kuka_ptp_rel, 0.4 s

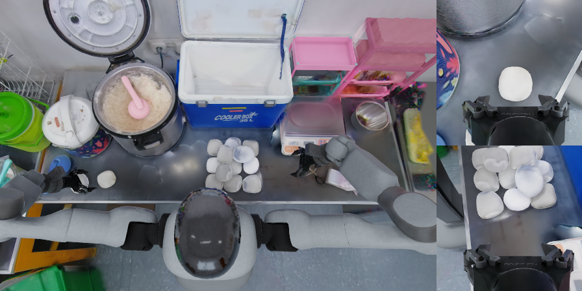R joints -71 -37 4 118 53 -1 -46, 294 -357 184, 7 33 -94, 98 -18 1, 92. L joints 71 30 35 -90 -63 -27 40, 233 579 90, 25 -34 -91, -82 -58 -1, 91. Camera -12 -14 1308, 33 -1 -94, 1 -100 1

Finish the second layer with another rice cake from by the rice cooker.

R: GRIP(92.1)
L: PTP_REL {A1 2.31, A2 -6.57, A3 -4.02, A4 -0.33, A5 3.92, A6 4.82, A7 -5.27}
L: GRIP(101.7)
